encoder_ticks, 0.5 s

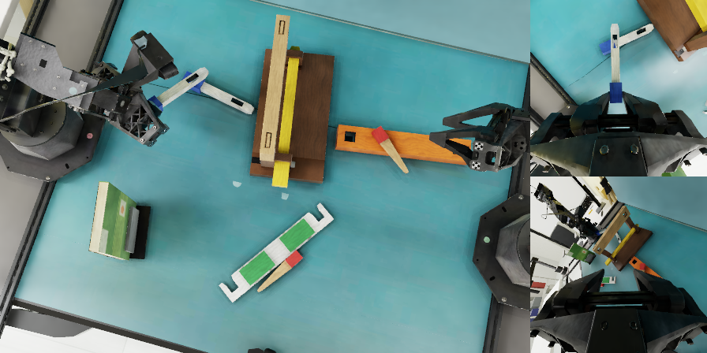R joints -59 -43 65 -107 -49 126, 118 -221 212, 10 89 -45, 71 -38 -59, 62. L joints 3 -30 59 21 52 -65, 62 270 102, 28 -16 -95, -56 -83 -3, 24. Camera -206 -21 979, 23 6 -97, 26 -97 0
1380,1555,2785,828,1496,3484,62,2080,1710,2725,2283,2634,1314,24

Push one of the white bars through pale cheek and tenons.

1380,1555,2785,828,1496,3484,63,2073,1623,2744,2196,2581,1610,0
